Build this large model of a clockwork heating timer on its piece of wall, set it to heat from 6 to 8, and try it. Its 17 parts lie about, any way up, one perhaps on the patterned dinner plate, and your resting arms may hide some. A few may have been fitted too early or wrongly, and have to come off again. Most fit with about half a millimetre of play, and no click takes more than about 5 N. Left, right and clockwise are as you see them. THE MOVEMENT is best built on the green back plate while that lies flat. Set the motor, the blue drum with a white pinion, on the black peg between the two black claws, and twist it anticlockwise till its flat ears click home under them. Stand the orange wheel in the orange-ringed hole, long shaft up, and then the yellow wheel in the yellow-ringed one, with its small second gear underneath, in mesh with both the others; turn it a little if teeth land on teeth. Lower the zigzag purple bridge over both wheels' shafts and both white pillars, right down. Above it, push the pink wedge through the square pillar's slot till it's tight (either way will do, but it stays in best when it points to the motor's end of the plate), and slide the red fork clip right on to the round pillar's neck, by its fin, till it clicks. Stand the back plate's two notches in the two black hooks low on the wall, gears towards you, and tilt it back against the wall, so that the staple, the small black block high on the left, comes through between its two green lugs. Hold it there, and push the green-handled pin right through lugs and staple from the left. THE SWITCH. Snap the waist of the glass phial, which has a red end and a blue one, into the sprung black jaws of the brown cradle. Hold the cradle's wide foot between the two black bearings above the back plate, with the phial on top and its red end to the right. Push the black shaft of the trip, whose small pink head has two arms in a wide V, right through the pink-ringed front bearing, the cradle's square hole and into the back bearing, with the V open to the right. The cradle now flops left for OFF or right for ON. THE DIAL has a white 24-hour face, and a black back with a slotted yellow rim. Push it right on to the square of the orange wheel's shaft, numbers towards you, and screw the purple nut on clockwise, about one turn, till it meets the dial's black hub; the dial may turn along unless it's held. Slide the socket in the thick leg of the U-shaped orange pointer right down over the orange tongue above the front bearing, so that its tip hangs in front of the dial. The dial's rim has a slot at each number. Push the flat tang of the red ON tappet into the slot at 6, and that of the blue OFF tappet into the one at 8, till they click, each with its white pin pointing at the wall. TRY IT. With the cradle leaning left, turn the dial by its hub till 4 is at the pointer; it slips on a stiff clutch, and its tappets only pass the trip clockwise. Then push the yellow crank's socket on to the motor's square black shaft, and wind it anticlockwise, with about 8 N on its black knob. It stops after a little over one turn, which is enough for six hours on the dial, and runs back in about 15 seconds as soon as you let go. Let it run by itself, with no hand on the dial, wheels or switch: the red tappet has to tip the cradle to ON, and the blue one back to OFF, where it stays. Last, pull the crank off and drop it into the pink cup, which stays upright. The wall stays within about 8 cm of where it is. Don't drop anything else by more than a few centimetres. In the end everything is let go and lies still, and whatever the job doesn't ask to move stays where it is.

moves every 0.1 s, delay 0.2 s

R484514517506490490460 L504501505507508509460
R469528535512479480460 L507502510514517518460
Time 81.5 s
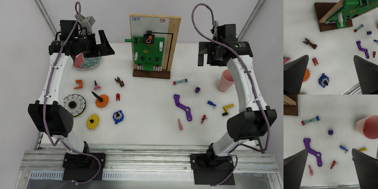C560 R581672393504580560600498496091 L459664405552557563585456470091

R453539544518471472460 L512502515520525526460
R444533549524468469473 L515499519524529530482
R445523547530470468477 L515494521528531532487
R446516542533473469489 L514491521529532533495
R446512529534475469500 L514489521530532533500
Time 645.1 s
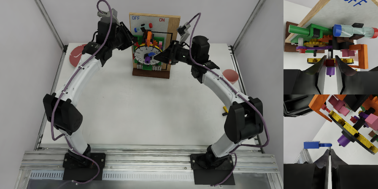C560 R517662397414516549546567558005 L493656416544540581578438489018

L508511496
L508511496498500501490
L508514496496500502490
L509517496495501502490
L509518496495501503490
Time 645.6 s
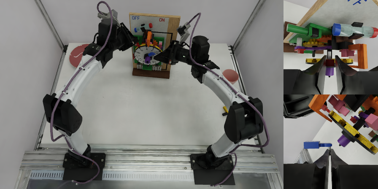C560 R517662397414516549546567558005 L494656415543538581577437489018

L510521495495501503490
L511524494494502503490
L511525494494502503490
L512526494493502503490
L512528493492503504490
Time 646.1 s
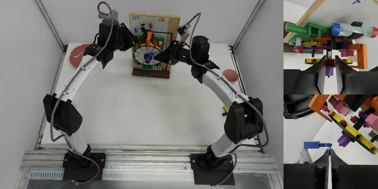C560 R517662397414516549546567558005 L495656415543538582577437489018

L512528493492503504490
L511528493492503504490
L511527493492503504490
L511527493492503504490
L511528493492503504490
L511528493492503504490
L510527493492503504490
L509526494492503503490
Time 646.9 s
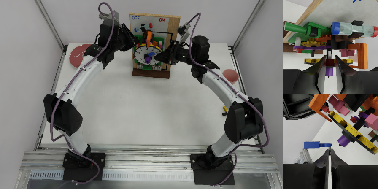C560 R517662397414516549546567558005 L495657415543538582577437489018

L507524494493503503490
L505520494494502502490
L505519494494502502490
L503513496496502502490
L501506498498501501490
L499499499500500500490
L498492500502499500490
L498493500
L498493500
L498493500
L498493500
L498493500
L498493500
L498494500
L498493500
L498493500
L498493500
L497490501
L496487501503499499490
L496488501503499499490
L496488501503499499490
L496487501503499499490
L496488501503499499490
L496488501503499499490
L496488501503499499490
L497491501
L498494500501500500490
L500497499
L500497498500500500490
L500498499
L500497499
L500497499
L500497499
L499497499
L500497499
L500497499
L500497499
L500498499
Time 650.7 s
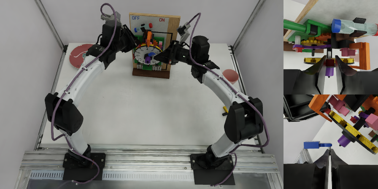C560 R517662397414516549546567558005 L496658415543540581578438490018

L500498499
L500498499
L500498499
L500498500
L500498499
L500498500
L500498500
L500498500
L500498500
L500498500
L500498500
hold
L500498500500500500515
L500498500500500500515
L500498500500500500514
L498495505
L495492509504498498500
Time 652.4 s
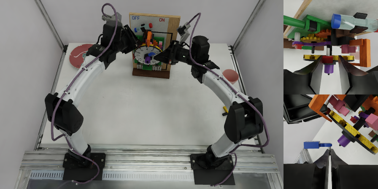C560 R517662397414516549546567558005 L498660412544544578578439490031

L495492509504497498500
L495492509504498498500
L494490501504498499500
L491490496503498499500
L489491491
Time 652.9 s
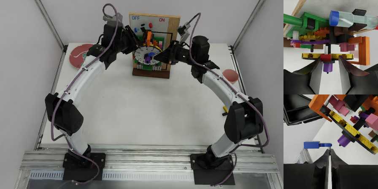C560 R517662397414516549546567558005 L498659412545542579578438489031

L490493491
L490497491
L491502492
L491506492
L490507491
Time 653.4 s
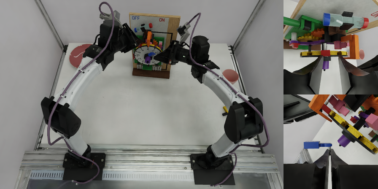C560 R517662397414516549546567558005 L497653410545538581577437487031

L490507491498499502500
L490507491498499502500
L491509493497499502500
L492512496497498502500
L493514497496498502500
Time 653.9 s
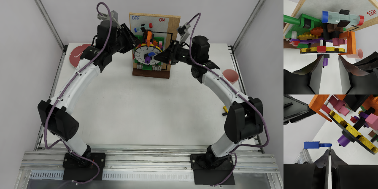C560 R517662397414516549546567558005 L495651408546537581576437486031

L493515498496498503500
L494514498496499502500
L494514498496499502500
L494513497497499502500
L495509498497499502500
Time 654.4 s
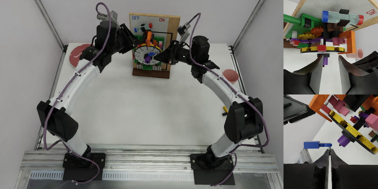C560 R517662397414516549546567558005 L495652407545537581576437486031

L498504498
hold
L500497500
L500496501
L500496501
